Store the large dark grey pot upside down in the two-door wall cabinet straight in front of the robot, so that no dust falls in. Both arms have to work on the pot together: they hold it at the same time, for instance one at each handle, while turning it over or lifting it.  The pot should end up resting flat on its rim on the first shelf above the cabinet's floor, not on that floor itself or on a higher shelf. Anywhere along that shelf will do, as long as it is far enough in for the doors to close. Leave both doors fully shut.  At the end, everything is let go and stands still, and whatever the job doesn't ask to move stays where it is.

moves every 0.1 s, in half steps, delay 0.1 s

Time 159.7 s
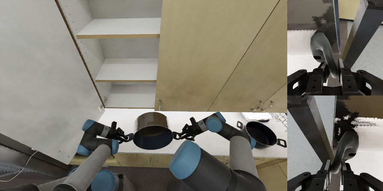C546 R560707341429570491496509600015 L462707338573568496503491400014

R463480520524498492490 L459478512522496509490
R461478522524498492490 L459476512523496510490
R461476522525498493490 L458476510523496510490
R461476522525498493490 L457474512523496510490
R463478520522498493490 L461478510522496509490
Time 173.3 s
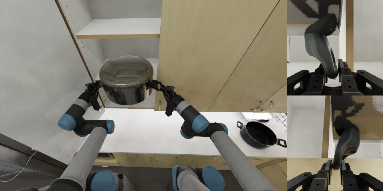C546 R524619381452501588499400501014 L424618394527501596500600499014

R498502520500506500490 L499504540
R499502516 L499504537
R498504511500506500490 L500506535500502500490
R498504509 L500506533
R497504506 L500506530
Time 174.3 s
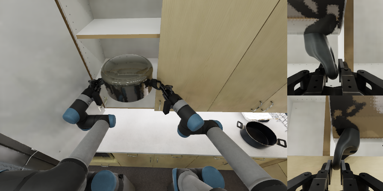C546 R524621385457501590499400501013 L425620403527501596500600499014

R497502500 L499502516
L501502514
R497502500 L499502513
R497502500 L499502513
R497502500500502500490 L501502511
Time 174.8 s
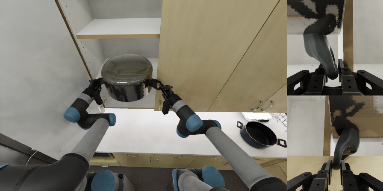C546 R524621386458500591500400500013 L425621405528500596500600500014

R499504501 L501502511
R499504501 L500502508
R500506500 L500504506
R500508500 L500504503
R500508500 L500506503
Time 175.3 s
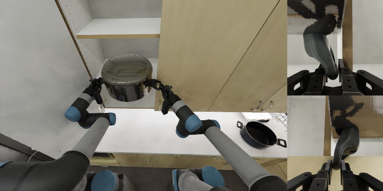C546 R523621386459500591500400500013 L425622407528500596500600500015

R500510500 L501506501
R500510500 L501508501
R500510500 L500510500
R500510500 L500510500
R500508500 L500510500
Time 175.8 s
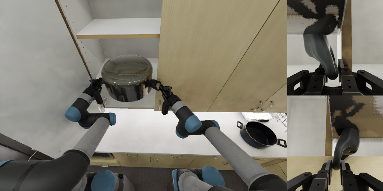C546 R523622386459500591500400500013 L425622407528500596500600500015

R500506500 L500508500
R500504500 L500506500
L500506500
L500506500
L501504499
hold
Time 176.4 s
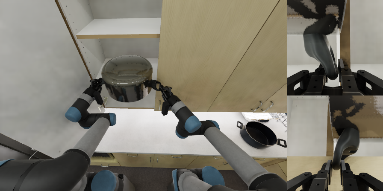C546 R523623386459500591500400500013 L425623407528500596500600500015

hold
hold
hold
hold
hold
L501498501500502500530
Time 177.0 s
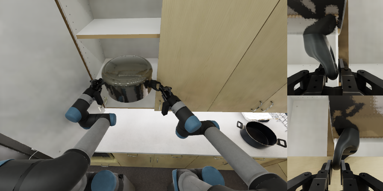C546 R523623386459501591500400501013 L425623407528500596499600500015

L501498501500502500530
L501498501500502500530
L501498501501500499530
L500498500501500499524
L499500501500500500509
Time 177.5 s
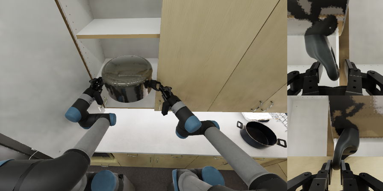C546 R523623386459501591500400501013 L425623407529500596499600500040

hold
hold
L499504501
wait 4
L494500489
L488500478
L484498467499498499500
L481496458
L481496456
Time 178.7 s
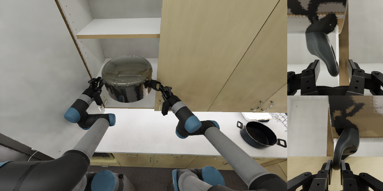C546 R523623386459500591500400500013 L424623405528500596499600500045

L480496454
L481498458
L491496457
L502496456501502499500
L512496454501504499500
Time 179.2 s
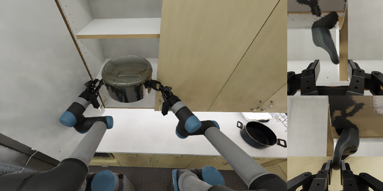C546 R523623386459500591500400500013 L421623399528501596500600499045

L519494452501506499500
L523494454501508499500
L525494452501508499500
L526494454503508500500
L524496459501506499500
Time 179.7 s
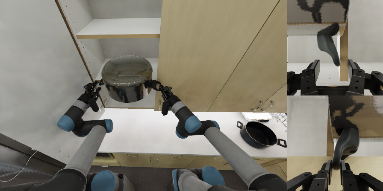C546 R523623386459500591500400500013 L423622393530500595500600500045

L525496461501506499500
L527498462501508499500
L529498459501508499500
L531498458501510499500
L532498456501510499500
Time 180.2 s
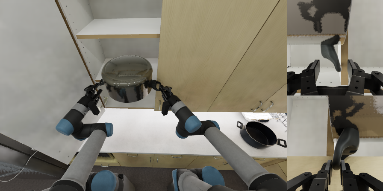C546 R523623386459500591500400500013 L426621387533499594501600501045

L532498456503510500500
L532496456503510500500
L527498462501508499500
L528498463501508499460
L529498462501510499460
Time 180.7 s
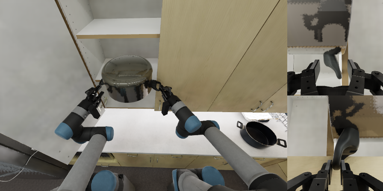C546 R523623386459500591500400500013 L431620381537498593501600502045

L531498460501510499460
L532498459501510499490
L533498457501510499467
L533500457503512500483
L532500456503512500495
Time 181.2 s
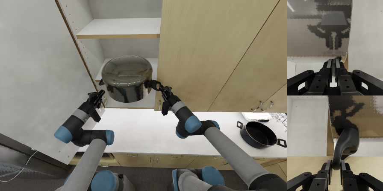C546 R523623386459500591500400500013 L435620376542497591502600502005

L528500463503510500495
L529500462501510499500
L531500463501510499500
L534500463501512499500
L535500462501512499499
